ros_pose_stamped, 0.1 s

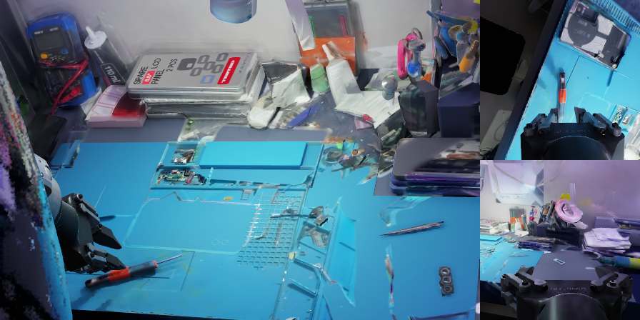R 424 -217 115, 95 16 -27, 17 -99 1, 102. L 538 330 46, 41 -8 -91, 85 40 35, 27. Camera -114 -196 852, 67 33 -66, 24 -94 -23
right_pose: {position: {x: 0.4240, y: -0.2175, z: 0.1147}, orientation: {x: -0.794, y: -0.071, z: -0.602, w: 0.047}}
right_gripper: {position: 0.1018}
left_pose: {position: {x: 0.5376, y: 0.3296, z: 0.0457}, orientation: {x: 0.543, y: 0.813, z: 0.082, w: 0.197}}
left_gripper: {position: 0.0269}

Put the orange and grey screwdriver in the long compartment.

left_pose: {position: {x: 0.5325, y: 0.3277, z: 0.0457}, orientation: {x: 0.538, y: 0.814, z: 0.081, w: 0.202}}
left_gripper: {position: 0.0261}
